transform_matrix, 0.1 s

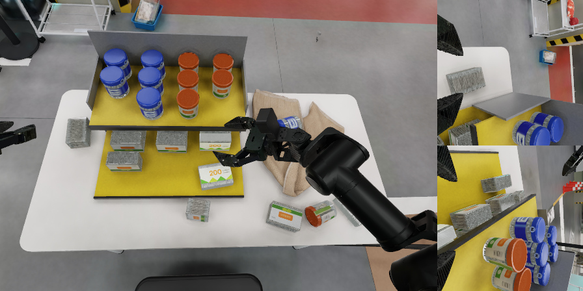R 507 -40 186, 34 82 -47, 93 -38 0, 92. L 513 472 237, 72 -9 -69, -13 -99 -1, 55. Camera 149 -2 866, 44 -6 -89, -2 -100 6
right matrix: 0.176 0.926 0.335 0.507 0.431 -0.378 0.819 -0.040 0.885 0.001 -0.466 0.186; gripper: 0.092
left matrix: 0.684 -0.134 0.717 0.513 -0.096 -0.991 -0.093 0.472 0.724 -0.005 -0.690 0.237; gripper: 0.055

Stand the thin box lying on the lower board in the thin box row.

right matrix: 0.147 0.956 0.255 0.490 0.454 -0.294 0.841 -0.057 0.879 -0.008 -0.478 0.160; gripper: 0.093
left matrix: 0.683 -0.134 0.718 0.513 -0.096 -0.991 -0.094 0.472 0.724 -0.005 -0.690 0.237
